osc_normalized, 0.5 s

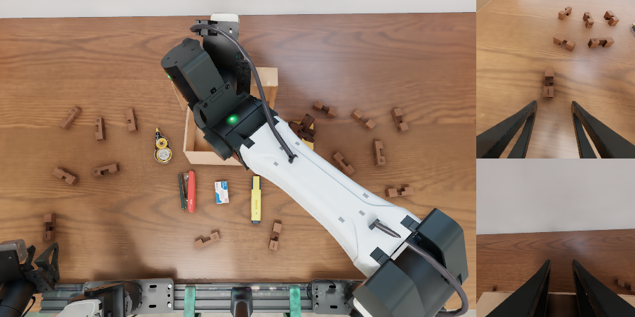R 469 33 245, 90 -4 -44, -4 -100 1, 32. L 101 452 47, 74 8 -67, 12 -99 2, 51. Camera 145 4 705, 25 1 -97, 0 -100 -1

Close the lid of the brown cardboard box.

[-0.374, -0.009, -0.075, 0.000, -0.011, -0.005, 0.31, 0.000, 0.000, 0.000, 0.000, 0.000, 0.000, -0.15]
